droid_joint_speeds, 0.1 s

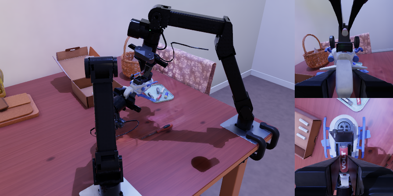R joints 46 115 123 -85 12 -67, 315 -27 208, 32 2 -95, -88 -38 -30, 13. L joints -27 116 28 93 40 -170, 313 31 131, 40 -91 6, -88 -40 -24, 24. Camera -486 516 633, 71 -50 -50, -57 -82 0

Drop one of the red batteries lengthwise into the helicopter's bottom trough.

[0.01, 0.01, -0.17, 0.19, -0.01, -0.01, 1.00, 0.00, 0.00, 0.00, 0.00, 0.00, 0.00, 1.00]
